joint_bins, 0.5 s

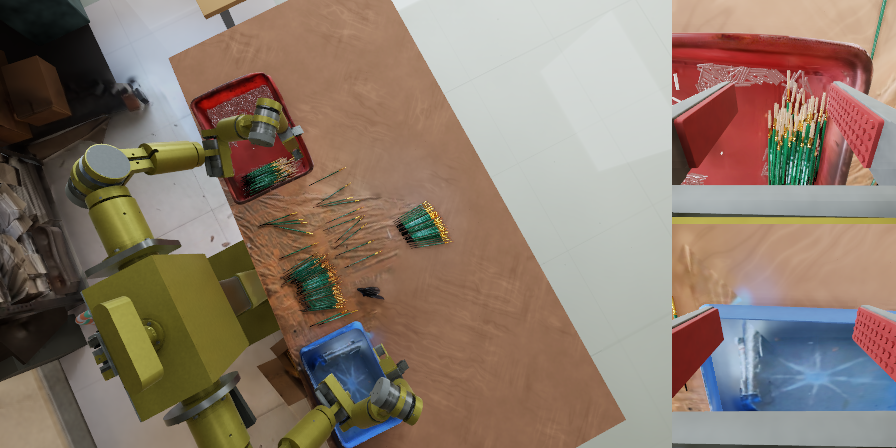R joints -59 84 -108 116 26 -143 -148, 403 -424 127, -3 2 -100, 2 -100 -2, 83. L joints -125 -86 118 -107 -24 133 -41, 462 366 128, 5 0 -100, 2 -100 0, 64. Camera 426 -26 1287, 4 7 -100, 89 -46 0

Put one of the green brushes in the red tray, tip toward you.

128 128 128 128 128 128 128 255 125 121 138 139 135 116 125 161
